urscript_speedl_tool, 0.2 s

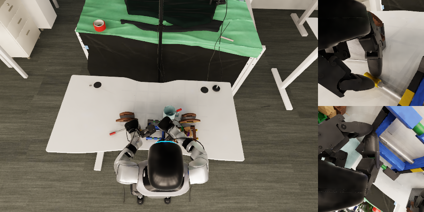R 65 1108 457, 14 97 19, -84 2 54, 0, tips 5 79 127, 5 86 121, -44 44 62. L -105 1114 459, 7 99 8, 17 7 -98, 8, tips 18 -73 127, 18 -83 128, -33 -36 59. Camera 1129, 2 87 50, 100 -2 0

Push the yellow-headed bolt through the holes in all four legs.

speedl(in_tool([0.000, 0.000, 0.000, 0.01, 0.00, 0.01]), a=5) # right
rq_move(255) # right
set_thumb([0.000, 0.000, 0.000]) # right
set_index([0.000, 0.000, 0.000]) # right
set_middle([0.000, 0.000, 0.000]) # right
speedl(in_tool([0.009, -0.004, 0.001, 0.04, -0.05, -0.03]), a=5) # left
rq_move(255) # left
set_thumb([0.000, 0.000, 0.000]) # left
set_index([0.000, 0.000, 0.000]) # left
set_middle([0.000, 0.000, 0.000]) # left
